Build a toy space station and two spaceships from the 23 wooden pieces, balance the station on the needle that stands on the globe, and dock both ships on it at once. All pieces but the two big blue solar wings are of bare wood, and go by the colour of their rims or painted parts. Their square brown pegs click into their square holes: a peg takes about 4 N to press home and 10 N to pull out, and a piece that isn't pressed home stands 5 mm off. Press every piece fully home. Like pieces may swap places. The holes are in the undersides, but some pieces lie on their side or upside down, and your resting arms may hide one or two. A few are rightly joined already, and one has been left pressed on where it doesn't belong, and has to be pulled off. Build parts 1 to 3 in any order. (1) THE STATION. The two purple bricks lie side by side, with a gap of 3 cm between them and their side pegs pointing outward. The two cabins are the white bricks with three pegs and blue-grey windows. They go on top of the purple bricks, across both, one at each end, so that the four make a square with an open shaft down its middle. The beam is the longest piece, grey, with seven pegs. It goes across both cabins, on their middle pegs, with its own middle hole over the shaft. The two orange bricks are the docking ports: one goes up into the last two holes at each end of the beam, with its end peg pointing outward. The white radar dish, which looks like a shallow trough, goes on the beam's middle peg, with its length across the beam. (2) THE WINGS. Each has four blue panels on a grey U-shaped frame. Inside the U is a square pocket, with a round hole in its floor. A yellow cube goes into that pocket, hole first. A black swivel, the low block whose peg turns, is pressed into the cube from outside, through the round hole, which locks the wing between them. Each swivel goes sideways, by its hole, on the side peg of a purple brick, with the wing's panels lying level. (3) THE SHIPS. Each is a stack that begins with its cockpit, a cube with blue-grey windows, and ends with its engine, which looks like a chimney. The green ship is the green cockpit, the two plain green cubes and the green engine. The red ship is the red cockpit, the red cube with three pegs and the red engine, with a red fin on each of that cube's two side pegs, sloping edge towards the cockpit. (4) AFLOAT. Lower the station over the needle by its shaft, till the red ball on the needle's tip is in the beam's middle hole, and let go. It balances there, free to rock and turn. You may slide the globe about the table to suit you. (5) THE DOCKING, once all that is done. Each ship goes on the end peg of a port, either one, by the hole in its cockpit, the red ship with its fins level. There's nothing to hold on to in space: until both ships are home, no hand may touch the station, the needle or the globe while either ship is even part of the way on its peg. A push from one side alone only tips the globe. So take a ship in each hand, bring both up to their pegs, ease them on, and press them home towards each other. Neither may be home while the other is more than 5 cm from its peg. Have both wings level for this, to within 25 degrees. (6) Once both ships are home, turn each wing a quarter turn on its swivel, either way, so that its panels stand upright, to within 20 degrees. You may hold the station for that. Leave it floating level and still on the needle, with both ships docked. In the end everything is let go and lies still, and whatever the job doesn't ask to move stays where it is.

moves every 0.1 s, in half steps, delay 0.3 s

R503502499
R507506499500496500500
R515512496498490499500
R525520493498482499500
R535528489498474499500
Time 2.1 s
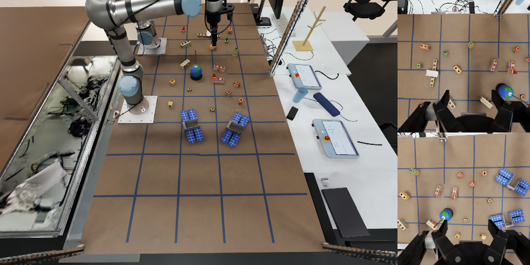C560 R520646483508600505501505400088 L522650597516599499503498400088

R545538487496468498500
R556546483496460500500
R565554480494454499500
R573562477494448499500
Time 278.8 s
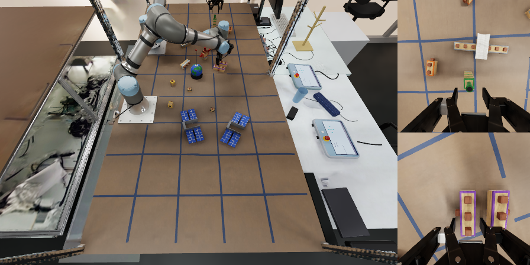C560 R542743560500600500461500408056 L539708692500600501400500503055

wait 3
R500456500
R500410500
R500410500
R501420503
R501448503
R501470503
R501480503
R501486503
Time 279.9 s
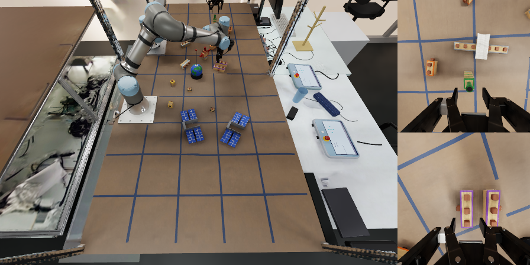C560 R542735560499600499461499408055 L539708692500600501400500503055

R499490502
R499494502
hold
hold
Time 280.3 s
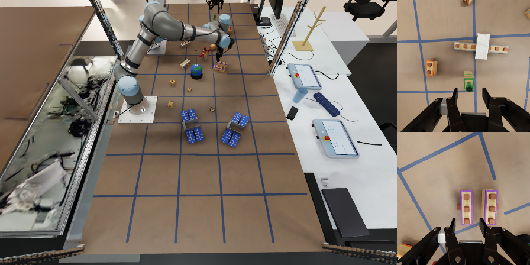C560 R542732560499600499461499408055 L539708692500600501400500503055

hold
hold
hold
hold
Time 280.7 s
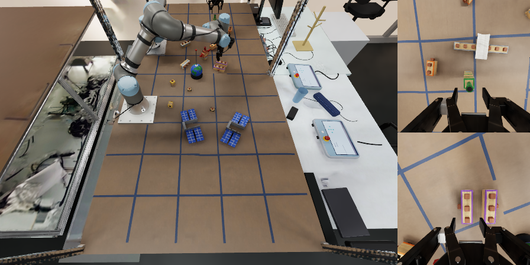C560 R542732561500600500461500408055 L539708692500600501400500503055

L500498496
L498498488500494500500
L496496474501488498500
L493496456501480498500
L489496436502472496500
L483494418502466494500
L477494403502458494500
L472494390501452494500
L466494378501446492500
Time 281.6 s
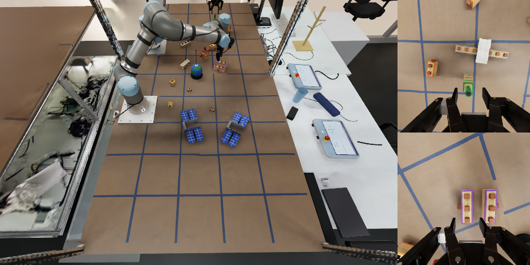C560 R542732561500600500461500408055 L538708687501600501400501495055

L458496371501442492500
L451498363500438491500
L442500357500434489500
L436504356498432488500
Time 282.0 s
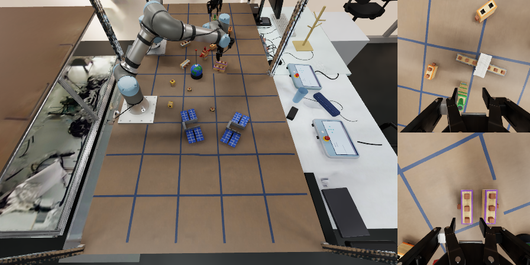C560 R542732561500600500461500408055 L535707674503600502403504476055

L430506356498430488500
L424508360497430488500
L419510365496432489500
L417514370494432489500
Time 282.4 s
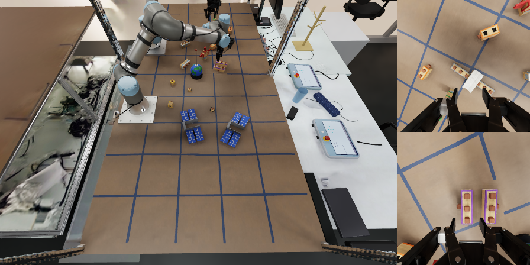C560 R542732561500600500461500408055 L528706658507600504413508451055

L417516379494436489500
L418516388494438489500
L420518398493444491500
L426518409493448491500
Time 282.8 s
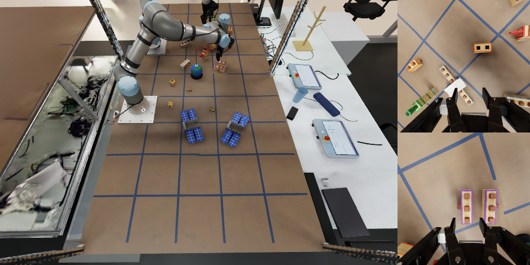C560 R542732561500600500461499408055 L519708641510599505431510428055

L431516422494454493500
L441516435494462493500
L453512449496468494500
L466510463497478497500
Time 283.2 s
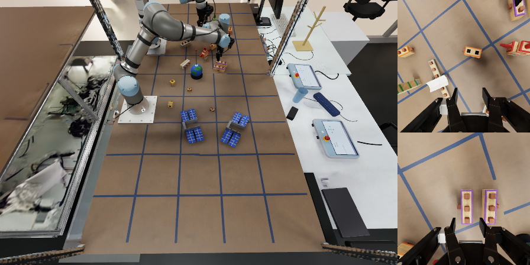C560 R542732561500600500461499408055 L510709629513599505451511413055

L477506477497486497500
L487504485498492499500
L492502492
L497502497
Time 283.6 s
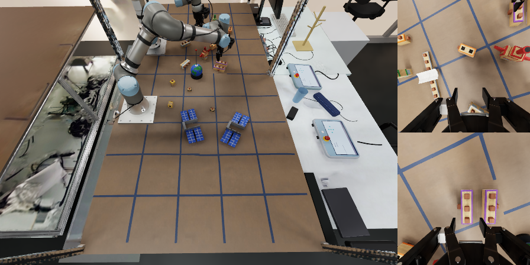C560 R542732561500600500461499408055 L503711622515599505464510407055

hold
hold
L499502497
L500504491500496500500
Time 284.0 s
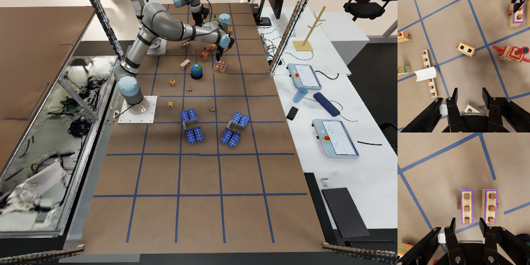C560 R542732561500600500461499408055 L502711621515599505466510406055

L498506484500494500500
L497508472500488500500
L496512463500484500500
L495516452499478502500
L492518442499474502500
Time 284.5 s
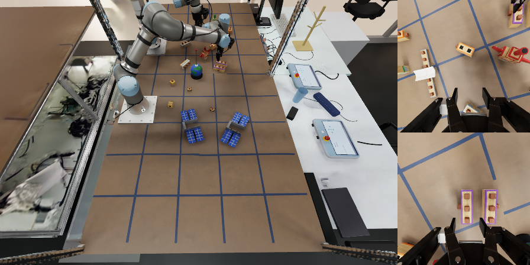C560 R542732561500600500461499408055 L502711620515599505468510406055

L490522432499470502500
L487524425499466502500
L484526417500462500500
L478528410500458500500
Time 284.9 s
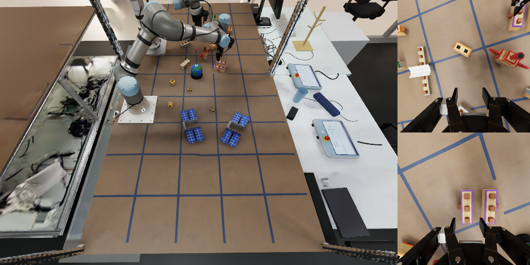C560 R542732561500600500461499408055 L501713614514599506476509403055

L474530404500456500500
L470532398500452500500
L465534395499450497500
L460534391501448498500
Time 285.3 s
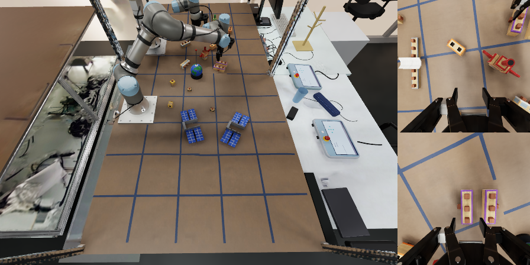C560 R542732561500600500461499408055 L499716604513599507491509401055

L456536391502448496500
L451536392502448494500
L447536392502448494500
L443536395501448492500
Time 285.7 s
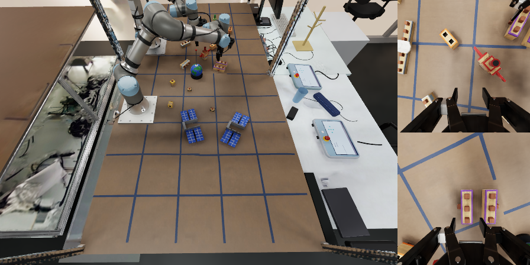C560 R542732561500600500461499408055 L495720592511599510512508401055

L438536397501448492500
L437534400502448490500
L435534404502448490500
L433532408502450490500
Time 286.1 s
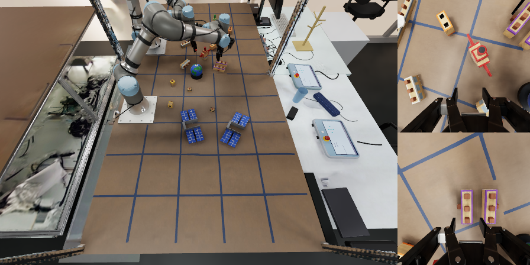C560 R542732561500600500461499408055 L489724579511599513533509406055

L433530414501452487500
L434528421501456487500
L435528428501458487500
L439526434500462489500
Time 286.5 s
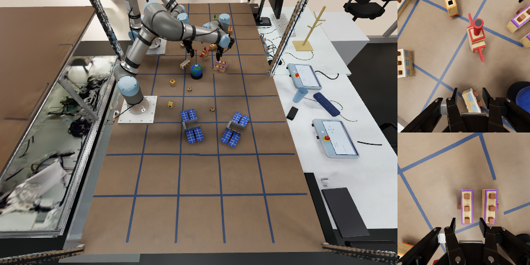C560 R542732561500600500461500408055 L481728567512598516553507415055

L442524442500464489500
L448520449500468489500
L454518456500472491500
L461514464500478491500
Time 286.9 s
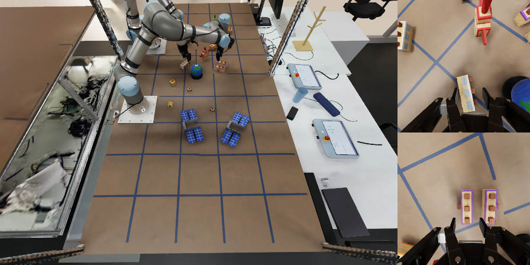C560 R542732561500600500461500408055 L473732558513597519568505426055

L471512472499482493500
L478508480500488496500
L488506488500492496500
L494504493
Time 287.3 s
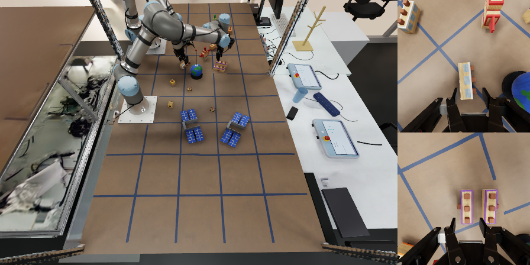C560 R542732561500600500461500408055 L467734552515597520576502435055

L497502497
hold
hold
hold
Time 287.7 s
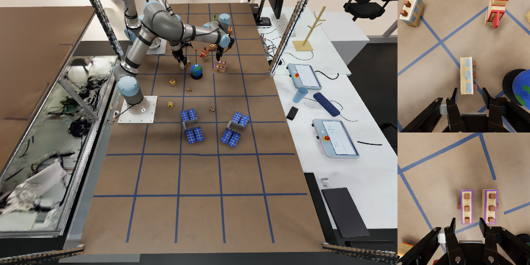C560 R542732561500600500461500408055 L465735550516597520579500438055

hold
hold
L498508499500500500514
L495514496499498502514
L494524498499498502514
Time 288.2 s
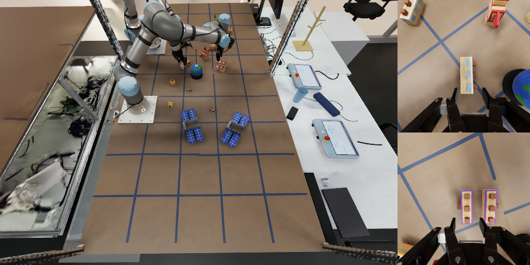C560 R542732561500600500461500408055 L465735550516597521579500439055

L496530498499498502514
L499534502
L501534503
L503532503
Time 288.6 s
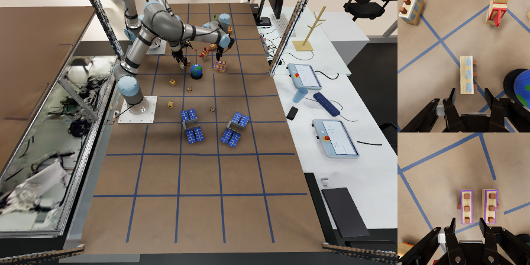C560 R542732561500600500461500408055 L465736550516597521579500439067

L503530503
L503524503
L503520503
L501514503
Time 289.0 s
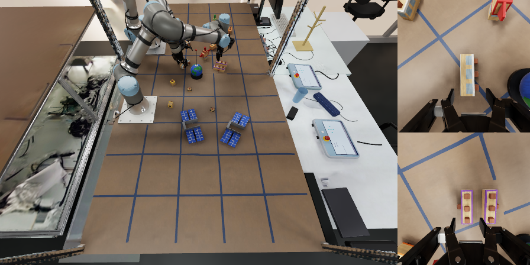C560 R542732561500600500461500408055 L465740550515597521580500439069

L501510503
L502506501500500500460
L500504500500500500460
L500502500500500500460
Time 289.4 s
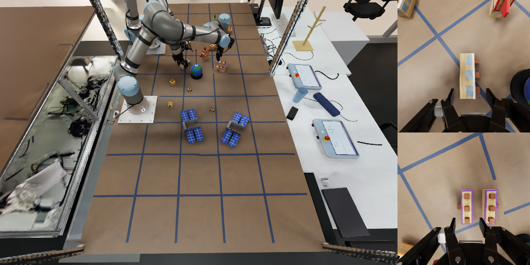C560 R542732561500600500461500408055 L465743550515597521580500439069

hold
L500500500500500500460
L500500500500500500460
L500500500500500500460
